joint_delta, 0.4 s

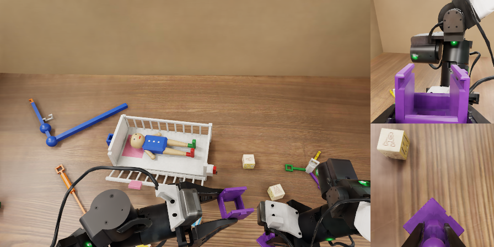R joints -2 72 38 -58 -33 -87, 170 -163 83, -2 55 -84, 99 -8 -8, 15. L joints -46 61 19 42 30 2, 173 -48 250, 25 -97 2, -97 -25 -4, 42. Camera 7 -5 703, 60 6 -80, 5 -100 -4

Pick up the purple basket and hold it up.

R545590503603524497485 L500500500500500500488
